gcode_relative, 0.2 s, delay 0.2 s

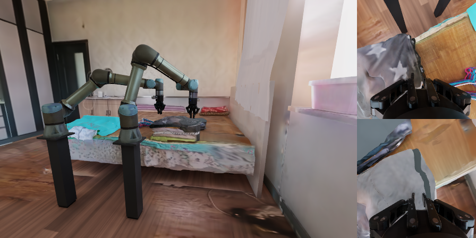R 426 -678 211, -1 2 -100, -45 -90 -1, 25. L 501 -351 229, -1 1 -100, 45 90 0, 27. Camera -887 -803 438, 97 18 -18, 19 -98 0

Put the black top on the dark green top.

T1 G91 G1 X0.1 Y-0.4 Z37.9 A-0.2 B-0.2 C0.0 S44.4
T2 G91 G1 X-0.5 Y0.2 Z37.0 A-0.2 B0.1 C-0.2 S44.4
